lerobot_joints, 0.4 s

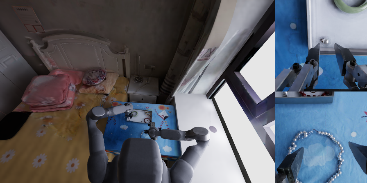R joints 19 47 -82 115 132 -4 63, 428 -103 65, 38 3 -93, 9 -100 0, 78. L joints -35 -69 99 -73 -156 34 -41, 566 139 58, 11 0 -99, -5 -100 0, 25. Camera -42 10 1292, 64 4 -76, 9 -100 2
{"right_j1.pos": 18.8, "right_j2.pos": 47.0, "right_j3.pos": -82.0, "right_j4.pos": 115.2, "right_j5.pos": 132.0, "right_j6.pos": -4.3, "right_j7.pos": 63.4, "right_grip.pos": 88, "left_j1.pos": -34.5, "left_j2.pos": -68.6, "left_j3.pos": 98.5, "left_j4.pos": -73.4, "left_j5.pos": -156.2, "left_j6.pos": 33.8, "left_j7.pos": -40.7, "left_grip.pos": 29}

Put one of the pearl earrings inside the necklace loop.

{"right_j1.pos": 24.9, "right_j2.pos": 15.5, "right_j3.pos": -87.0, "right_j4.pos": 130.0, "right_j5.pos": 110.1, "right_j6.pos": -23.3, "right_j7.pos": 45.1, "right_grip.pos": 89, "left_j1.pos": -34.5, "left_j2.pos": -68.6, "left_j3.pos": 98.5, "left_j4.pos": -73.4, "left_j5.pos": -156.2, "left_j6.pos": 33.8, "left_j7.pos": -40.7, "left_grip.pos": 30}
